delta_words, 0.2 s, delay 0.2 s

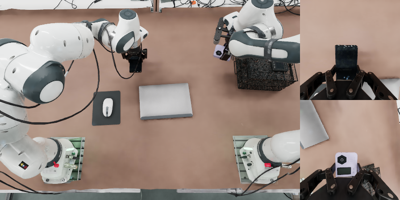R 378 810 538, 2 100 9, 34 -9 94, 76. L -94 931 565, 1 100 -2, 100 -1 1, 73. Camera 1022, -1 95 32, 100 1 0

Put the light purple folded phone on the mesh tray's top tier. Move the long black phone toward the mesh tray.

R right 72 up 23 near 18 tipaway 1 ccw 4 tipright 1 close 41 L right 68 down 15 away 11 tipaway 1 tipleft 1 close 41
